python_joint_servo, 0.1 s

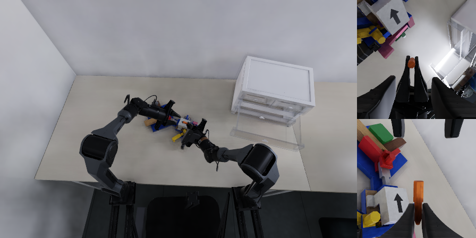R joints 45 101 -33 31 -44 -59, 317 -20 131, 81 45 -39, 58 -48 65, 7. L joints -18 100 -64 -61 56 -15, 322 49 185, 8 -76 -64, 57 -49 66, 36. Camera -93 13 992, 46 2 -89, 3 -100 -1
right.servo_j([0.782, 1.762, -0.576, 0.538, -0.765, -1.028])
right.gripper.move(0.007)
left.servo_j([-0.315, 1.747, -1.109, -1.067, 0.977, -0.268])
left.gripper.move(0.036)

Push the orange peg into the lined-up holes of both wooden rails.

right.servo_j([0.785, 1.759, -0.581, 0.541, -0.777, -1.027])
right.gripper.move(0.000)
